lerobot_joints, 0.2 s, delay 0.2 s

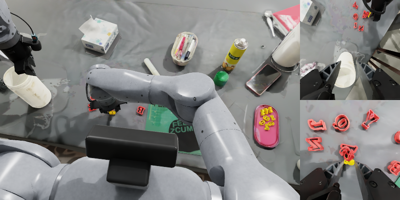R joints -22 -104 -16 -59 156 29 -67, 330 172 14, 0 0 -100, 31 -95 0, 26. L joints -62 -43 95 -92 -56 17 -55, 368 428 229, 0 0 -100, -92 -39 0, 39. Camera 5 -28 864, 42 5 -90, 12 -99 0
{"right_j1.pos": -21.8, "right_j2.pos": -103.7, "right_j3.pos": -16.1, "right_j4.pos": -58.7, "right_j5.pos": 155.5, "right_j6.pos": 28.9, "right_j7.pos": -67.4, "right_grip.pos": 32, "left_j1.pos": -61.9, "left_j2.pos": -43.1, "left_j3.pos": 94.9, "left_j4.pos": -92.2, "left_j5.pos": -55.8, "left_j6.pos": 17.2, "left_j7.pos": -55.2, "left_grip.pos": 47}

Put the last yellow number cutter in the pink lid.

{"right_j1.pos": -21.0, "right_j2.pos": -102.8, "right_j3.pos": -15.4, "right_j4.pos": -61.4, "right_j5.pos": 156.4, "right_j6.pos": 27.7, "right_j7.pos": -68.9, "right_grip.pos": 29, "left_j1.pos": -61.9, "left_j2.pos": -43.1, "left_j3.pos": 94.9, "left_j4.pos": -92.2, "left_j5.pos": -55.8, "left_j6.pos": 17.2, "left_j7.pos": -55.2, "left_grip.pos": 47}
